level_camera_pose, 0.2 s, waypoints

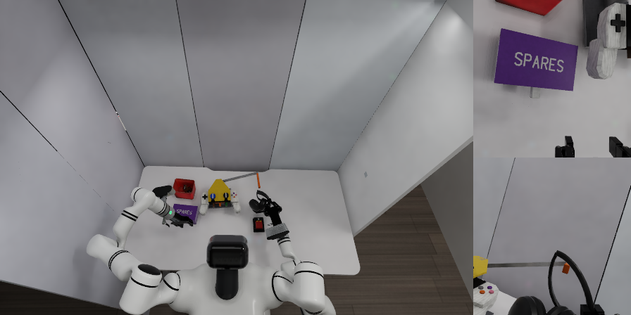R 180 1168 551, -23 7 97, 93 -29 24, 7. L -224 1184 434, 38 93 0, 93 -38 1, 47. Camera 1337, 1 82 57, 100 -1 0
R545792388477507597593471524007 L444796359538593500593462501047

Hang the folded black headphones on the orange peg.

R545792392479505598594474521000 L444796359538593500593462501046
